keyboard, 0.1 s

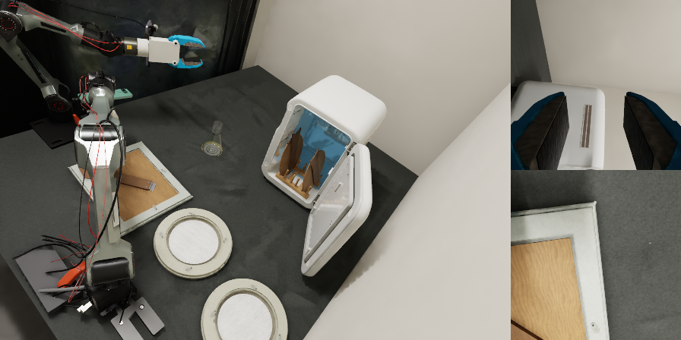R -302 823 794, -1 99 14, 79 -7 61, 23. L -60 541 1083, 95 -2 30, -6 -99 11, 49. Camera 863, 19 69 70, 96 -27 0

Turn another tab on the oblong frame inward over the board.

R> x1
